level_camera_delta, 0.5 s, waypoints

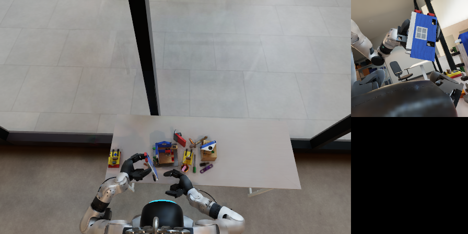R -25 998 171, -94 -35 1, -12 34 93, 79, tips -24 38 130, -28 127 125, -51 43 53. L -107 902 237, 93 -14 34, -23 48 85, 67, tips 22 38 128, 21 111 127, 47 33 51. Camera 1110, 1 89 45, 100 -2 0

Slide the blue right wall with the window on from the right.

R492489500479507545506t500501500i500499500 L549500504499487483457i500500500
